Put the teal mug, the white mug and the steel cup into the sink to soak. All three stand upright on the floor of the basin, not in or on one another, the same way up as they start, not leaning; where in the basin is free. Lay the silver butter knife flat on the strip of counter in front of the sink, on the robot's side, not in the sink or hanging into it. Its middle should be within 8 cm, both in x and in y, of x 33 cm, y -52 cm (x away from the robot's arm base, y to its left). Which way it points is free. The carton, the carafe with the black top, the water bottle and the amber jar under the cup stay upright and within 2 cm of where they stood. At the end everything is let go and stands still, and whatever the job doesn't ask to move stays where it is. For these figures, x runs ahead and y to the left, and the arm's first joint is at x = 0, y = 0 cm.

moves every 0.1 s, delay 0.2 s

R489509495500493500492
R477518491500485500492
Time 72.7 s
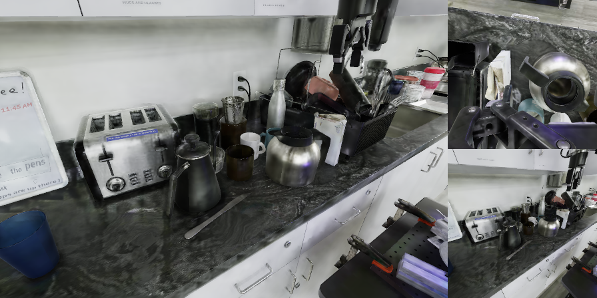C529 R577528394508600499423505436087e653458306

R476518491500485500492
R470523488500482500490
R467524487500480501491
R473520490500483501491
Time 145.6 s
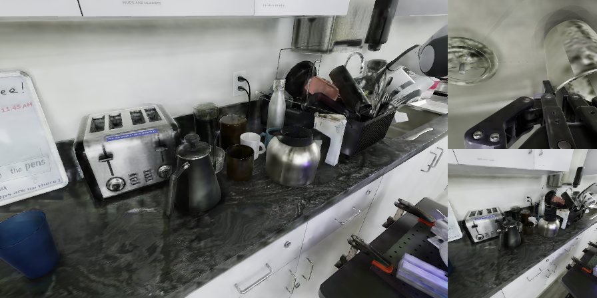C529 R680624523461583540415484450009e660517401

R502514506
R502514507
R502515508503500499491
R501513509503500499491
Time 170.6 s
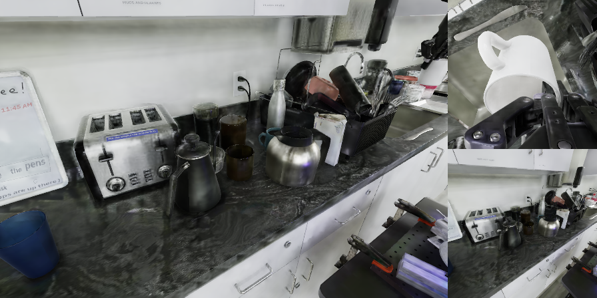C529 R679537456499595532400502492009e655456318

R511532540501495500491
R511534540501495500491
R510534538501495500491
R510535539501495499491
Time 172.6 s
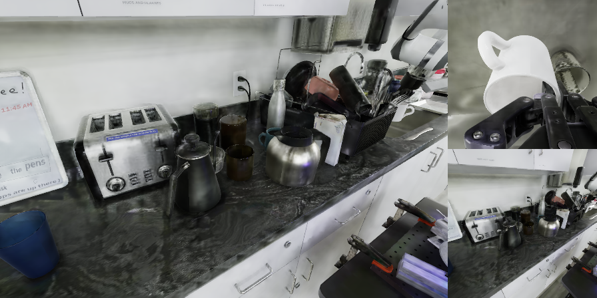C529 R698592499491595529407502465009e649484385

R507538532502494501491
R507539532502494501491
R506539531502494501491
R505536530502494501491
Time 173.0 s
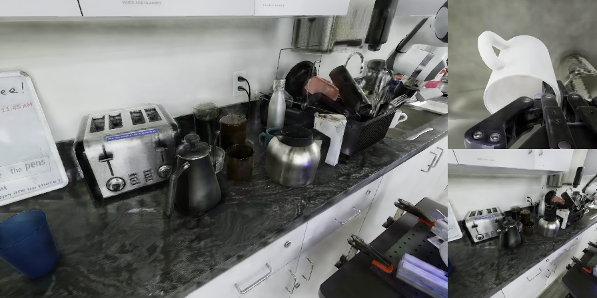C529 R700604507489595528409502458009e653495393

R503526525502495501491
R502521522502496501491
R501517518502497501491
R500514516502497502491
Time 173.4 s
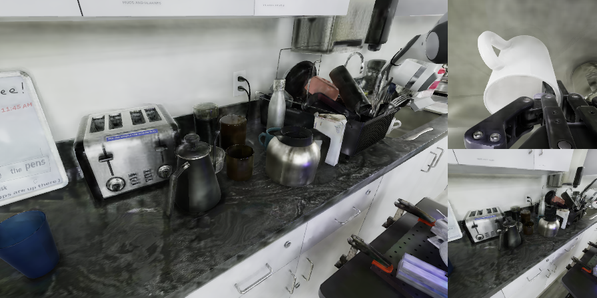C529 R702616513488595527412502453009e657507398

R499512514501497502491
R499510512501498501491
R500508511
R499507510502498501491
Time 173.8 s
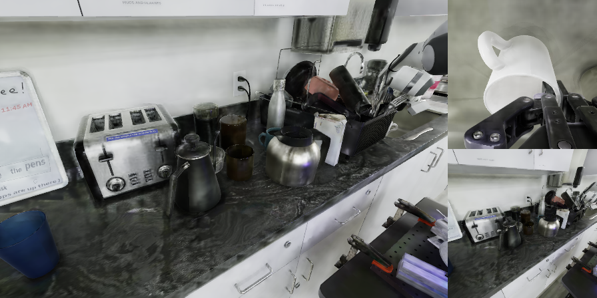C529 R703621516487595527413501451009e660514400

R498507509
R499506509
R499506508
R499503507
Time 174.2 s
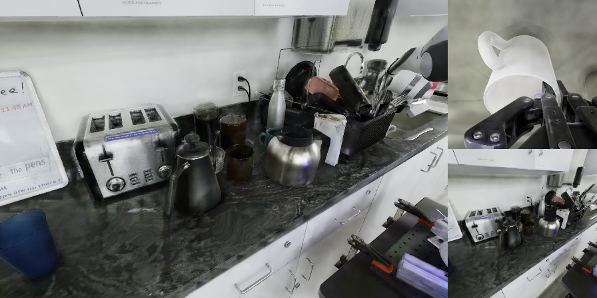C529 R703624517486595527413502450009e661519401

R498500506
R497498505
R497497504
R496496503
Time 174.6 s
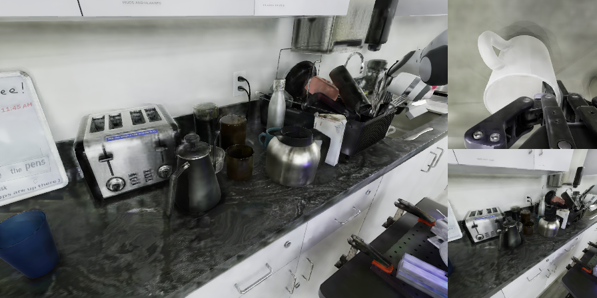C529 R704626518486595527414502450009e662521401

R497497503
R498498501
hold
hold
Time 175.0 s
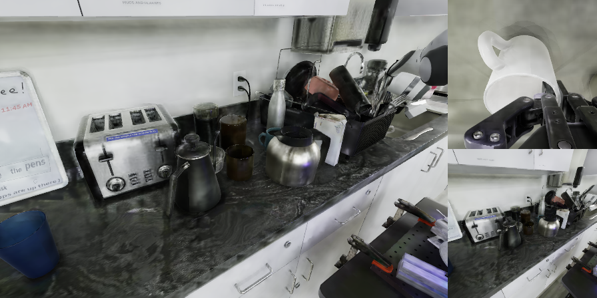C529 R703626519485595528414502449009e662522401

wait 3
R499502500
R499505500
R499507500500499500491
R499510500
R500512500
R501510501
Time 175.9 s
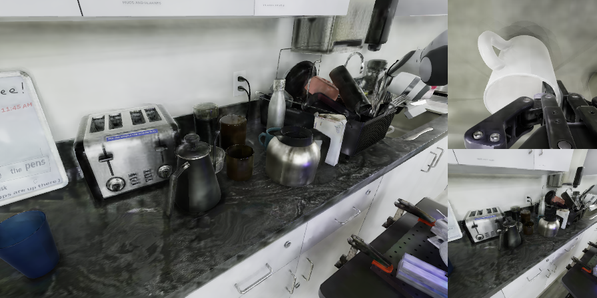C529 R703626519485595528414501449009e662522401

R502510502
R502510503
R502508504
R502510504
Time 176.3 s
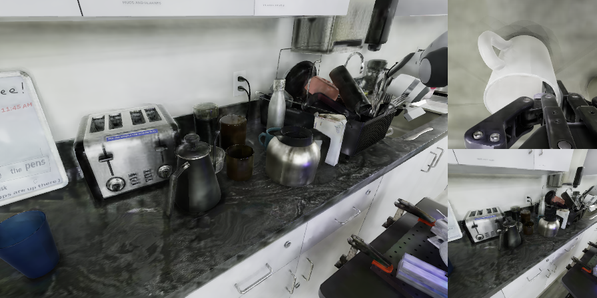C529 R702629518484595527414500448009e662523401

R502511504
R503509504
R503511504
R503514503
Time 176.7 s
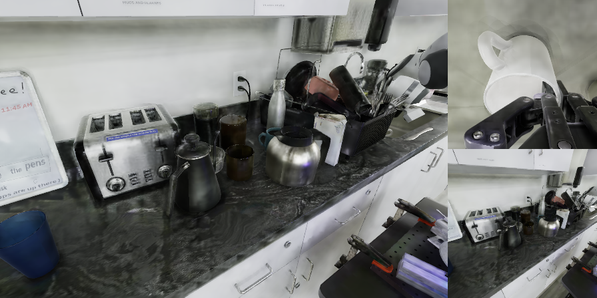C529 R702630518484595527414500448009e663524402

R500500500500500500491
hold
hold
hold
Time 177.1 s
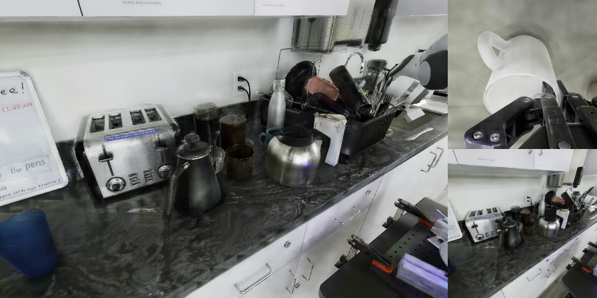C529 R703630519484595527414500448009e663524402

R500500500500500500524
R500500500500500500524
R500500500500500500524
R500501499500500500516
R500502498
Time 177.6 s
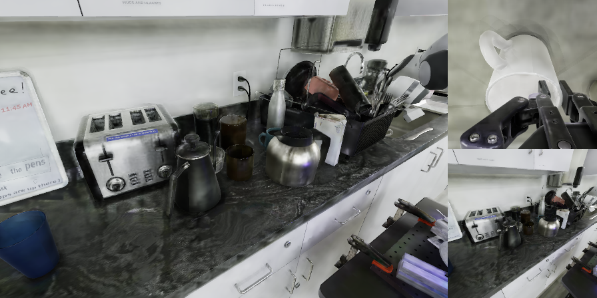C529 R703630519484595528414500448023e663524402

R500502498
R500502498
R500502498
R500502498
R500501498
R500501499
hold
R500484499
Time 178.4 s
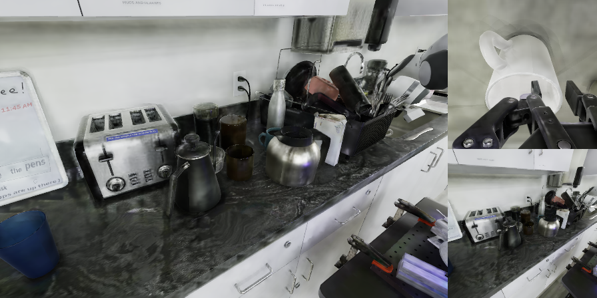C529 R703630519484595528414500448033e663524401

R501469498
R499449495
R498435490
R491428480497502499500
R486427471496503498500
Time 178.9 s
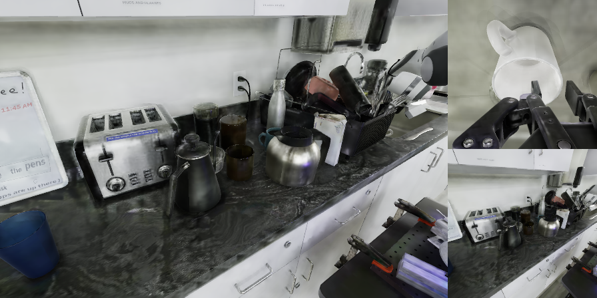C529 R703623520483594530414501449033e663520401

R480431463494504497500
R476435457493505497500
R473438453492507497500
R473440451493508497500
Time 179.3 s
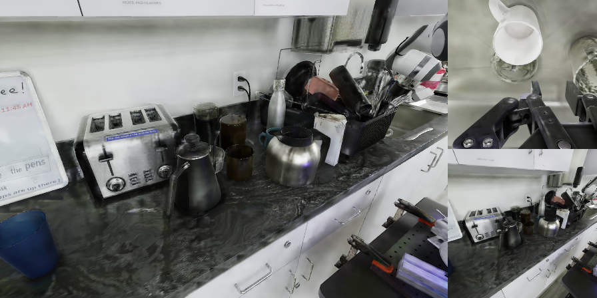C529 R699601517483594531414501449033e659503396

R482459460494507497500
R491476470495505497500
R500492479496503497500
R507501487496503497500
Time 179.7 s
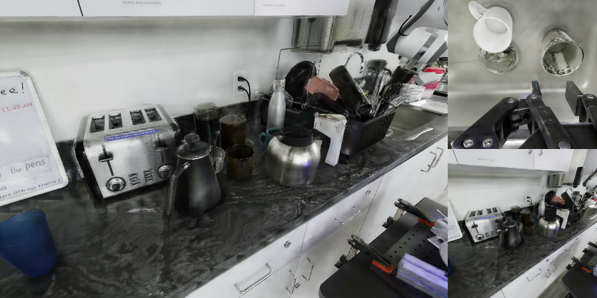C529 R690585508484595528412499453033e652487388

R509503492497503496500
R509501495497503496500
R507498498498502496500
R504497500499501497500
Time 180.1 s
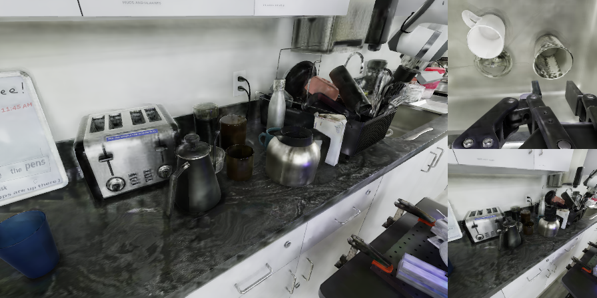C529 R690585504485595526411498454033e651484385

R501497502
R500498502
R501499501
R501499501
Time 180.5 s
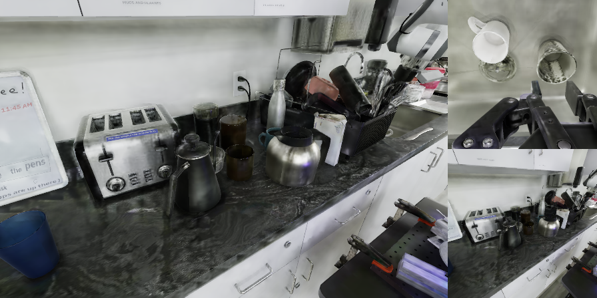C529 R691584504488596525410500455033e650484385

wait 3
R491482492500502500500
R483464482500504500500
R474448473499506500500
R466439464499507500500
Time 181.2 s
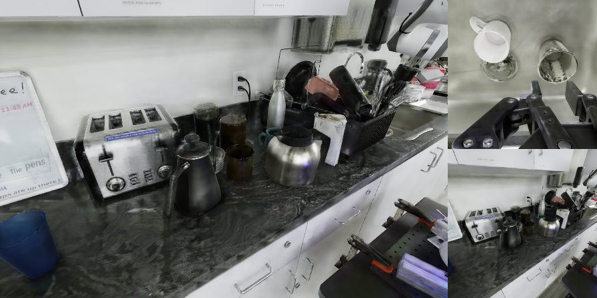C529 R691583504489596525410501456033e649482384

R463437458498507501500
R463440455498506502500
R465443455498506503500
R467445456498506503500
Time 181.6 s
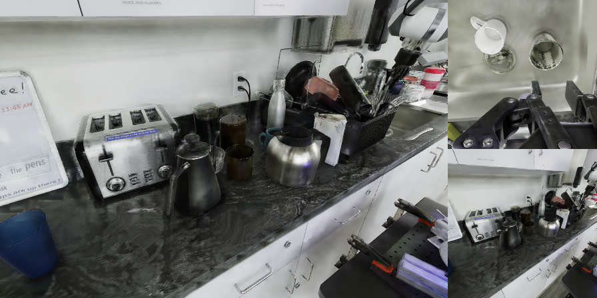C529 R684564499494596526407504463033e645472373

R467446458499506503505
R465446459499505503505
R462448458499505503506
R460450457499505502500
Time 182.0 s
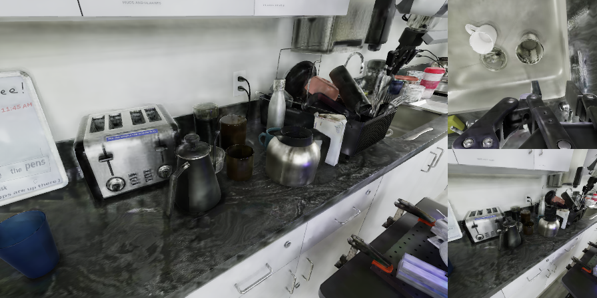C529 R675546489495597525405503470035e645463358

R455455456499506502500
R451459454500506502500
R450470456500505503500
R452478458500504503500
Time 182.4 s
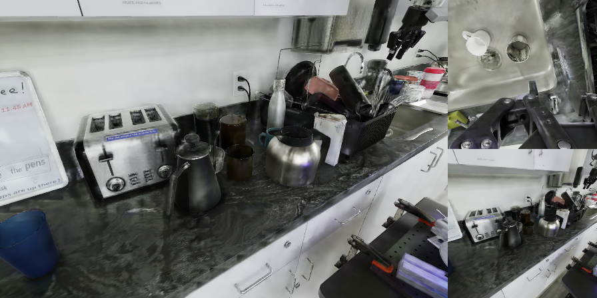C529 R665530479497597525403503476039e647458343

R456486461499503502500
R458492463499503501500
R457495464498503501500
R457497464499503501500
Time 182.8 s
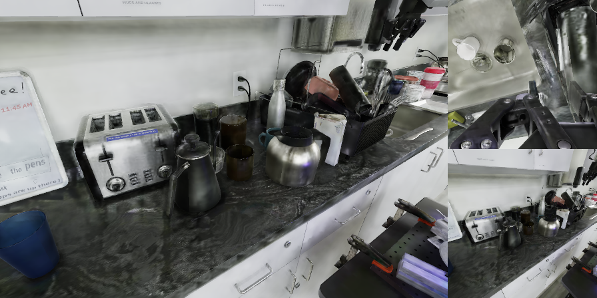C529 R652522469497597526402501482039e649456330

R457499464499503501500
R457501464
R458502464499502501500
R458504464499503501500
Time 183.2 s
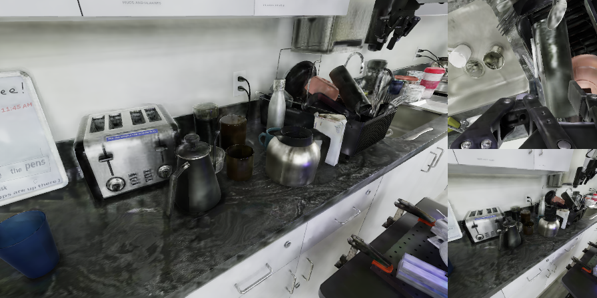C529 R640521461497597525401501486039e650456323

R458506464498503500500
R459507466499503500500
R458508467499503500500
R458509468499503500500
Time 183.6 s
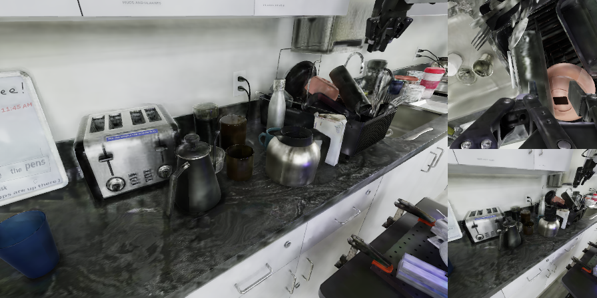C529 R628521452498597525401500490039e651456316

R459510469499503500500
R459511470500503500500
R459512471500504500500
R459513473501504500500
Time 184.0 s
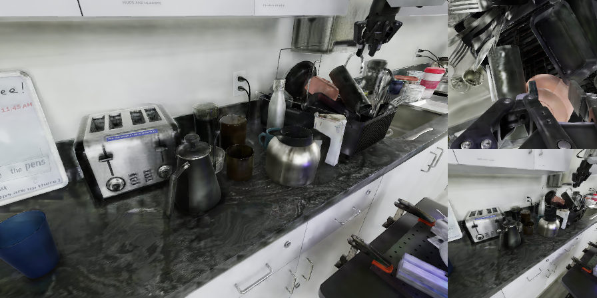C529 R615524445499597524400500494039e651456312

R458514475501504501500
R458515478502504501500
R459516479502504501500
R458517481502504500500
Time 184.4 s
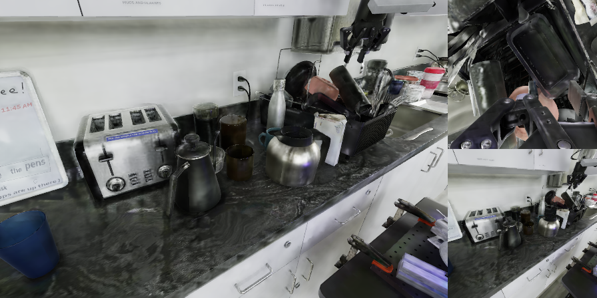C529 R602528438500597524400501499039e650457310

R458518483502504500500
R458519485502505500500
R458523489502505500500
R457527493501505500500
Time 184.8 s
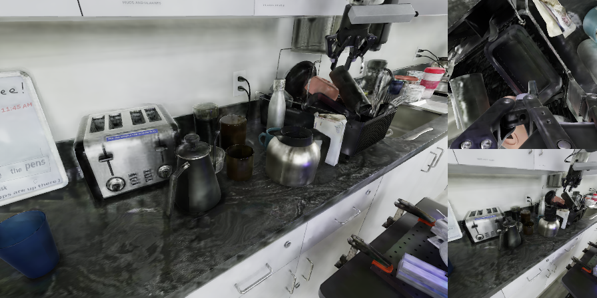C529 R590532432501597526400500504039e648457310

R456529496501505500500
R456533500500506500500
R457536502500507500500
R459537503499507501500
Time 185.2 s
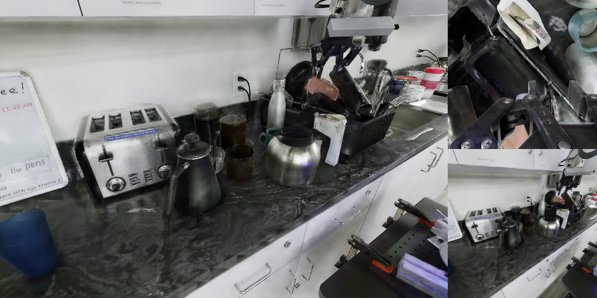C529 R579538428503596528400500510039e645456311

R461540506498507501500
R464542509497508501500
R466542511497508501500
R471545513496508501500
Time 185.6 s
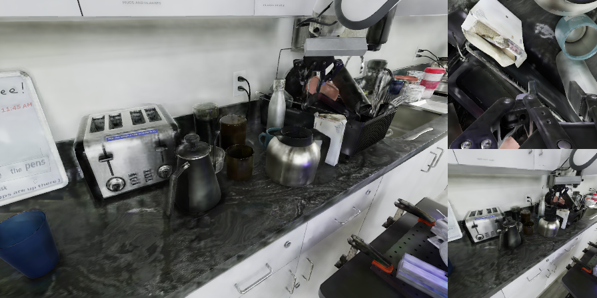C529 R568548427505596528402500518039e640455318

R475547514496507501500
R479546514495507501500
R483536512496505501500
R487531511496504501500
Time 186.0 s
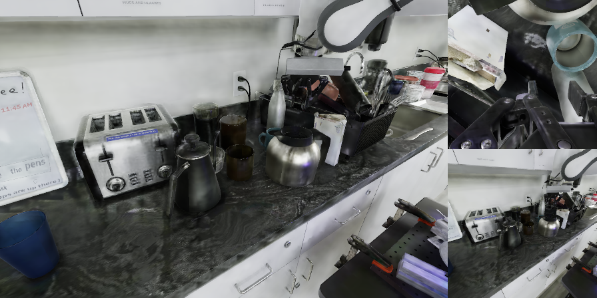C529 R562560429506596526403500526039e634456328

R489526510497503501500
R492524509498503501500
R493522508498502501500
R493520508498502501500
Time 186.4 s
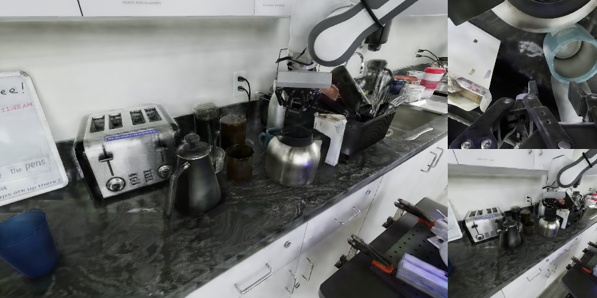C529 R560569431507597522405500530039e631457336

R493518507
R494516507
R494515507498502501500
R494515507
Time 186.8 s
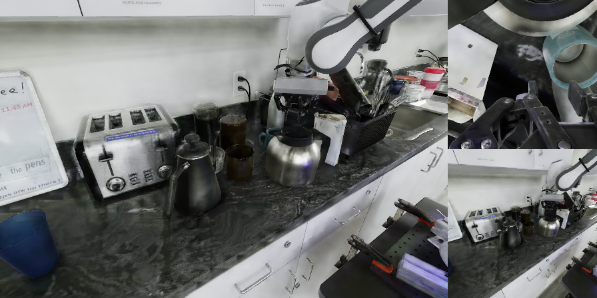C529 R559573431507597521405500531039e629458339

R494515507
R494512507
R495510506
R495507506
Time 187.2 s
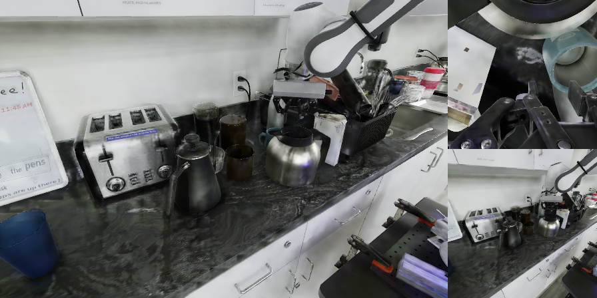C529 R559576432507598521405500532039e628458341

R496506506
R496505506
R496506505
R496505505
R496505503
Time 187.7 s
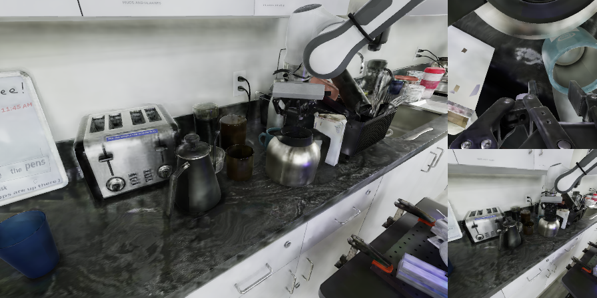C529 R559577432507598520406500533039e628459342

R497503501
R498501500
hold
R501498499
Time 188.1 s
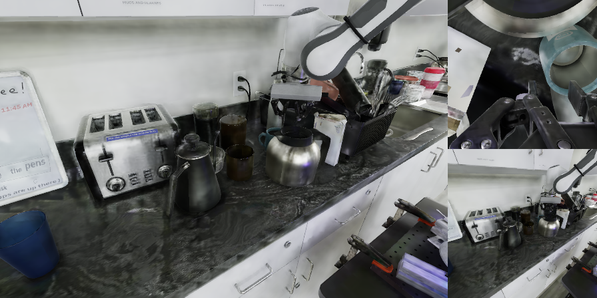C529 R558579434507598519406500533039e627459344

R501498499
R502498499
R502498499
R502498499
R502498499
R502498499
R502498499
R502498499
R502498498
R502498498
R502498498
R502499498
R502500498
R502501498
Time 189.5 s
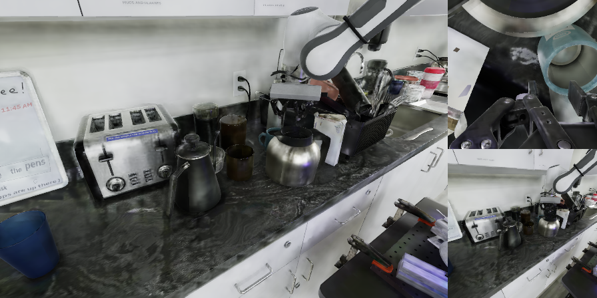C529 R557578434506598520406499533039e627459344

R502501498
R501501498
hold
hold
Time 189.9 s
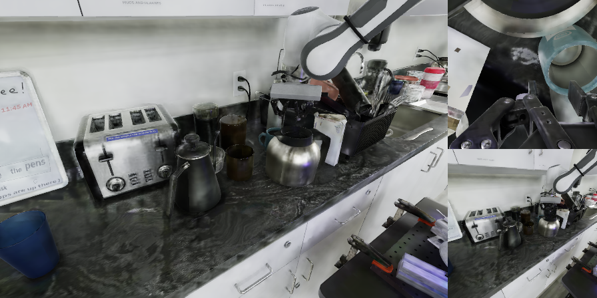C529 R557578433506598520406500533039e627459344

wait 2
R500509499
R501518499
R500525499
R498530501
R495531503
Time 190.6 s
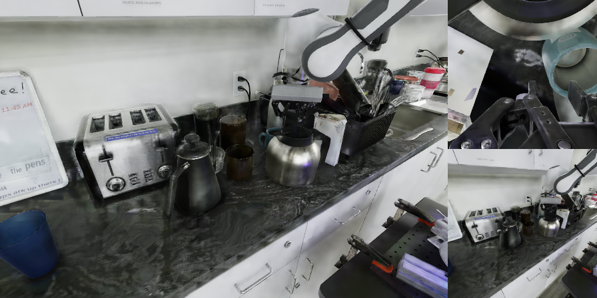C529 R559580432508598520406501533039e627459344

R494532506
R493529507
R494526508
R494523508
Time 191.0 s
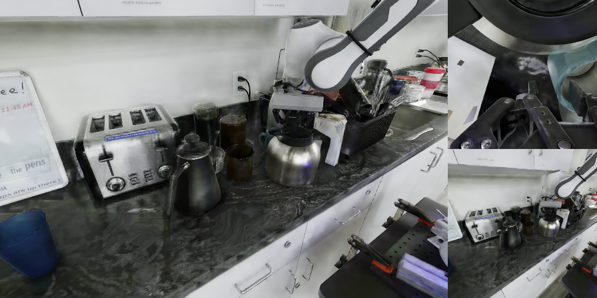C529 R559586431508598520406501533039e626460346

R494520507
R493518507
R493516506
R493513506500500502461
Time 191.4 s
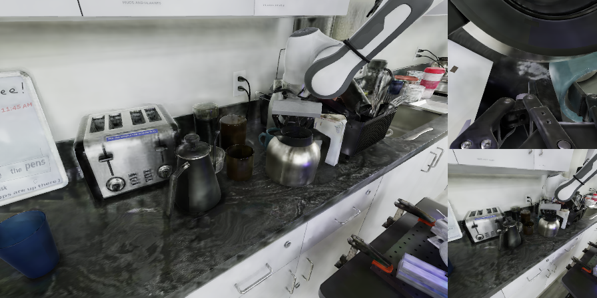C529 R560590432508598520406501533039e625461348

R493511506500500502461
R494508506500500502461
R495507505499500501475
R495505505499500501489
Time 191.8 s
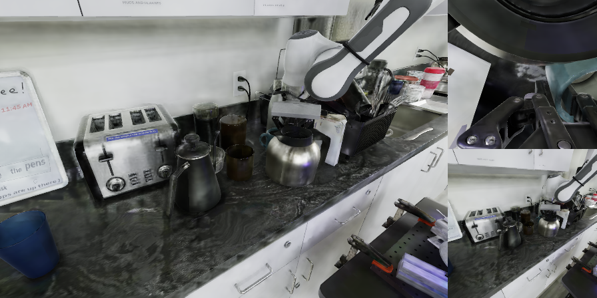C529 R559591432507598520406500533017e625461349

R495503505499500501490
R490491503499500501490
R485479501
R482457498
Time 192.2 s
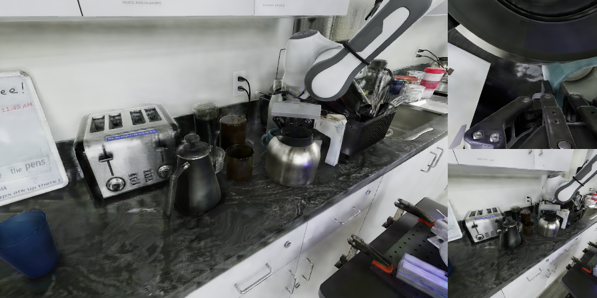C529 R559591432507598520406500533010e625461349

R479437496499499502490
R483422493499496502490
R489416491499494502490
R500416490499492503490
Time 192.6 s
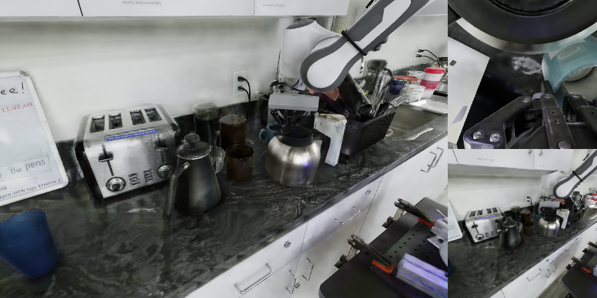C529 R557582432509598520406501533010e626460345

R507420489498491503490
R505444492498493503490
R501467495498495503490
R495486498497497504490
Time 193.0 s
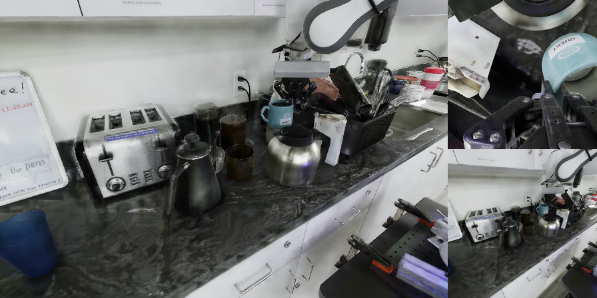C529 R558559430508597522404502527010e631457333

R492498500496498504490
R491501500496498504490
R491500501496498504490
R491499502497498504490
